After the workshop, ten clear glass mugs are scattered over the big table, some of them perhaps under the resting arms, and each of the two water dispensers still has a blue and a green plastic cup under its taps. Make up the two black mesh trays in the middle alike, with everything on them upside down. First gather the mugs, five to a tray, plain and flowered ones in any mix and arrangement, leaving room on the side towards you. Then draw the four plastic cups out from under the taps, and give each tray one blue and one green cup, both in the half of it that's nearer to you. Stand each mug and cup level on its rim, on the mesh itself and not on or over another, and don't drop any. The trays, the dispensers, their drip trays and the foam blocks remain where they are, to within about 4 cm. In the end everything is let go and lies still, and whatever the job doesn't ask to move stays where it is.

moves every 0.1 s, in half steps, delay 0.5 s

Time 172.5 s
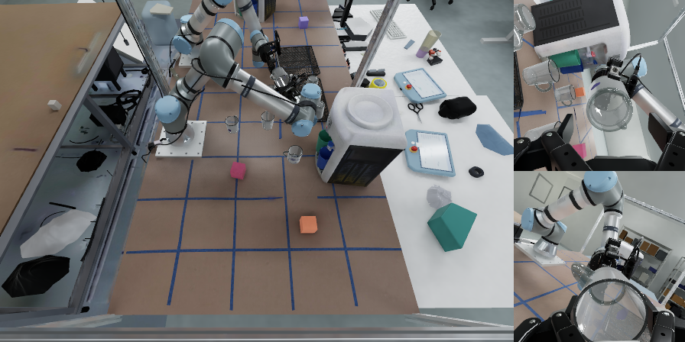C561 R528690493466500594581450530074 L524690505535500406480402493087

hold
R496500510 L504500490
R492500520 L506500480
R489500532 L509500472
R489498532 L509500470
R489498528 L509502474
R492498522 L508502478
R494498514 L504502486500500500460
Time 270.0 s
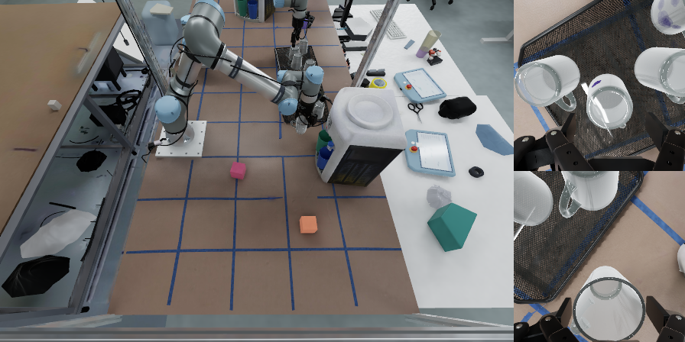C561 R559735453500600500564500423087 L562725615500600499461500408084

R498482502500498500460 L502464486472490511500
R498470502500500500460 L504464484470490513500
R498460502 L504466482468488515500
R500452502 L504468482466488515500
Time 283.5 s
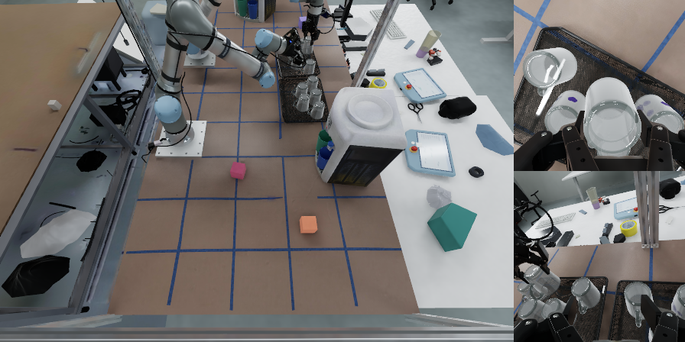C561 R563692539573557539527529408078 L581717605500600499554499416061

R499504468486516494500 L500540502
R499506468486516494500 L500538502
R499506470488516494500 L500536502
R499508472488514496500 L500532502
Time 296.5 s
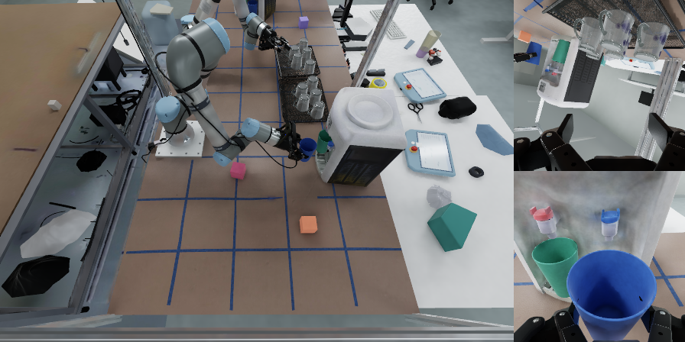C561 R557715395585553497496500400069 L541696555564517425568532566087

R490486500 L494492492486500504500
R494492500 L498496496494500502500
R496496498
R498496498
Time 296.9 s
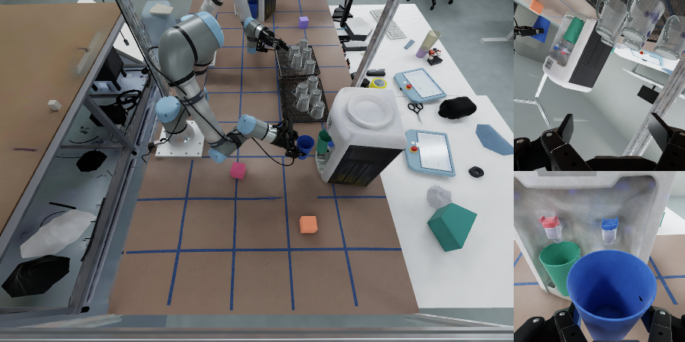C561 R554710396585553497496500400069 L538692552565505424565548559087

hold
hold
hold
R504502508502500502490
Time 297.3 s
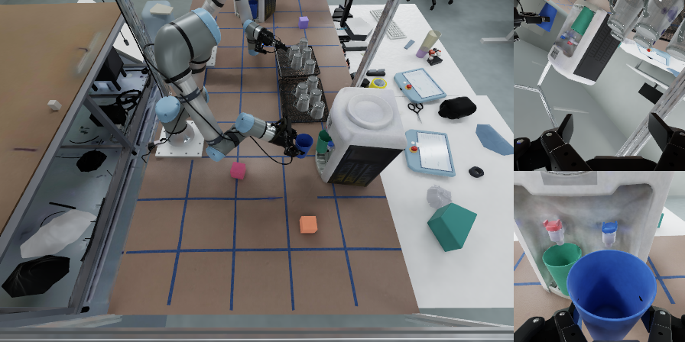C561 R552708396585553497496500400069 L537690550565500424564554555087

R515502532512498502490
R533504567524494505490
R552504615540490509490
R570502665556488515490
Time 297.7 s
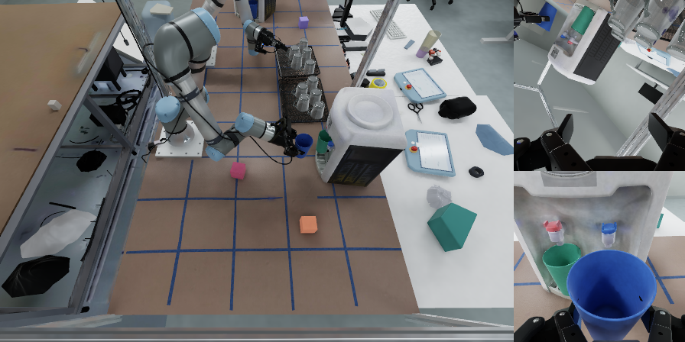C561 R552708396585553496496500400069 L537690550565500424564554555087

R579500714571486522490
R580496760583484532490
R561496715567486527490
R551490743571486534490
R538484773575486544490
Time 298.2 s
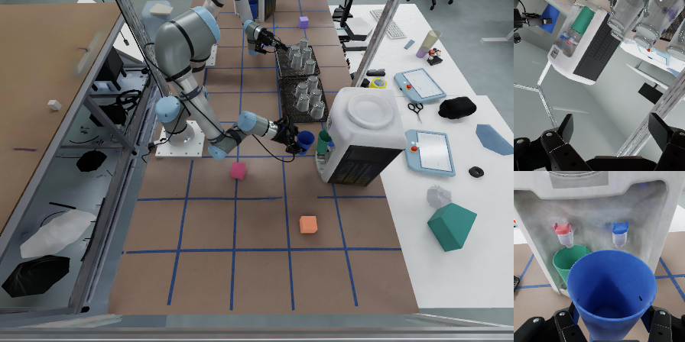C561 R555708403584555503498509400069 L537690550565500424564554555087

R527486723559488539490
R514480760565488549490
R496472786567488559490
R491476734553490549490
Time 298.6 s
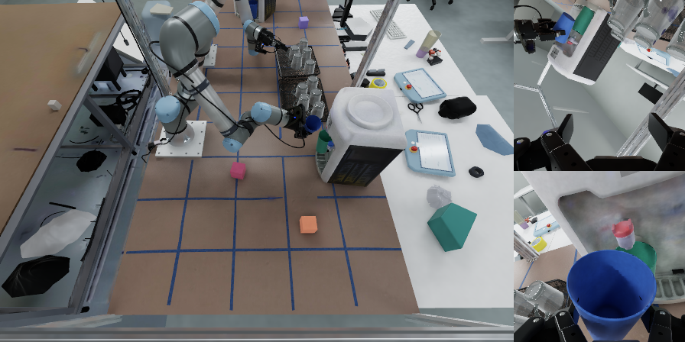C561 R564708429577559525501538408069 L537690550565500424564554555087

R474466763555490559490
R454460777553490567490
R459466721543492555490
R443460735541490563490
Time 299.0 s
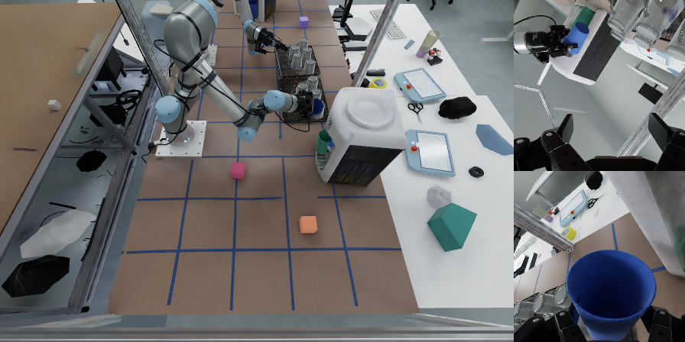C561 R568706462563561548496564424069 L537690550565500424564554555087

R429456736539492565490
R417450738535490569490
R411450726531492567490
R418456692525492559490
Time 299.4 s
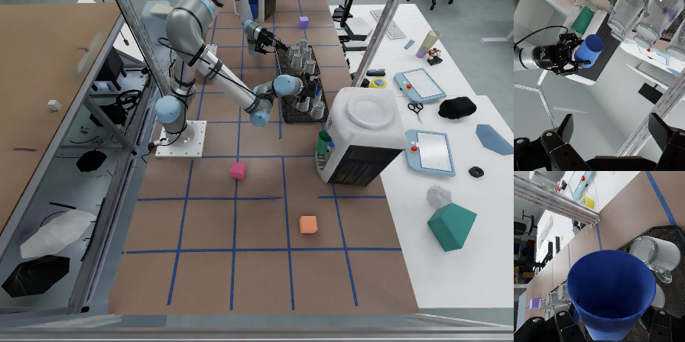C561 R566702490548561563483577438069 L537690550565500424564554555087

R433466643517494546490
R456478595511496530490
R473488555504498518490
R487496530502500510490
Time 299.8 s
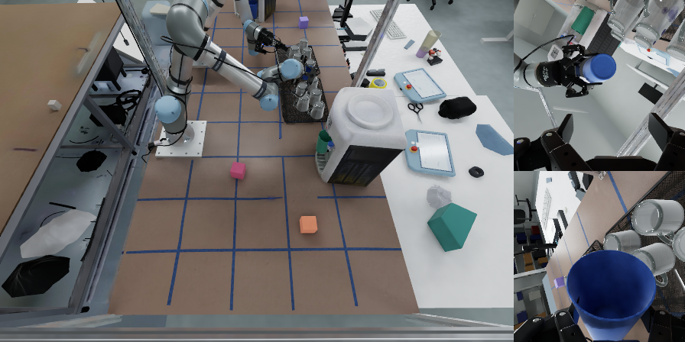C561 R558697518529560575465579450069 L537690550565500424564554555087

R494500516
R498500508
R498502506
hold
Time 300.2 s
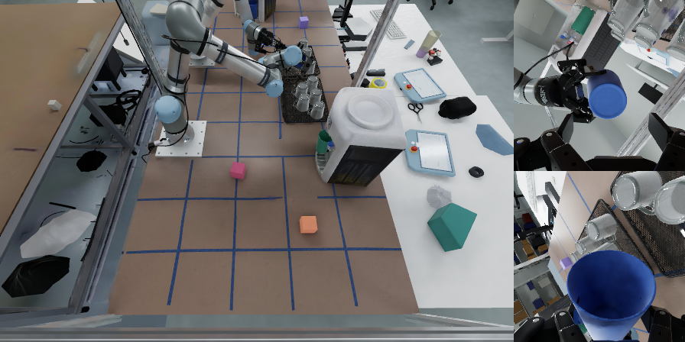C561 R550692536515558580450575456069 L537690550565500424564554555087

hold
hold
hold
hold
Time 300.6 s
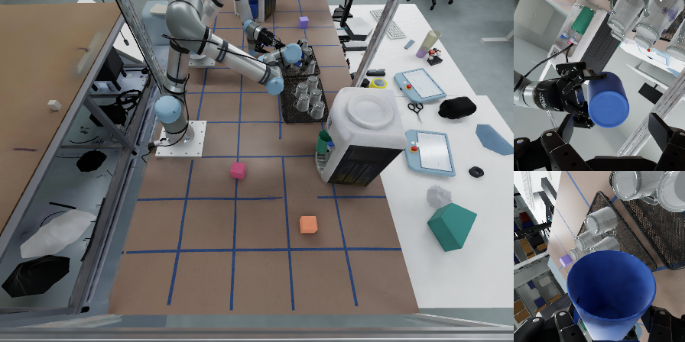C561 R548691539514558581448573456069 L537690550565500424564554555087

hold
R494500506 L506500494
R488500514 L514500486
R480500522 L520500480
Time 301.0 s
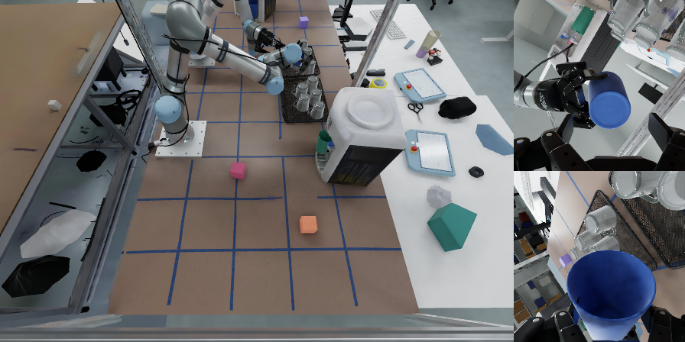C561 R548692539513558581448573456069 L537690550565500424564554555087

R475500527 L525500473
R479498524 L523502475
R482496518 L520502480
R488498512 L514502486
R492498508 L508502490
R494498504 L504500494500500500460
R496498502 L502500498500500500460
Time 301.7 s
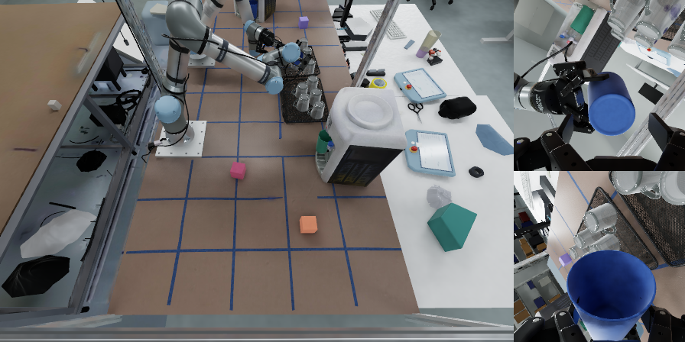C561 R546692542513558580448573456069 L539690548565500424564554555087

R496498500 L500500498500500500460
hold
L500500498500500500460
L500500498500500500460
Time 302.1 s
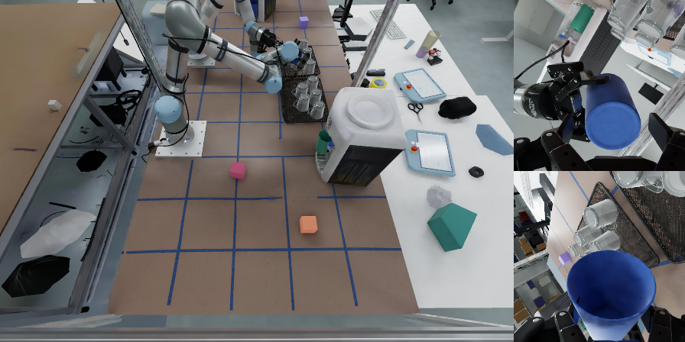C561 R545692543513558580448573456069 L541690546565500424564554555087

R500498500500498500519 L500500500500500500460
R500498500500498500519 L500500500500500500460
R506496490500498500519
R512494482502500500519
